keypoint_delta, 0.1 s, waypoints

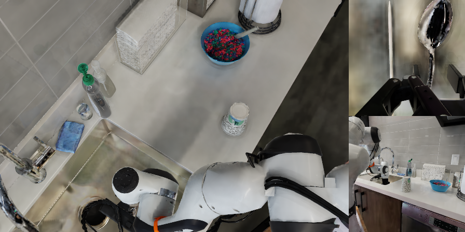R -126 1204 185, 0 100 0, -84 0 54, 44. Camera 1062, 0 92 39, 100 0 0

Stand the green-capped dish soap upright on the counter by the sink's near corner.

R501500501513499492487499510
